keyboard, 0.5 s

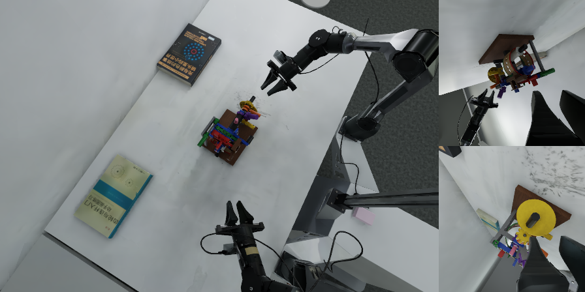R 174 742 413, -67 61 -42, 74 54 -39, 30. L 44 699 -3, -21 47 86, -93 -36 -3, 27. Camera 876, 0 97 26, 100 0 0

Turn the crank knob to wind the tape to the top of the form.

R> a12 f11 s3 k1 e3 l1 L> x1
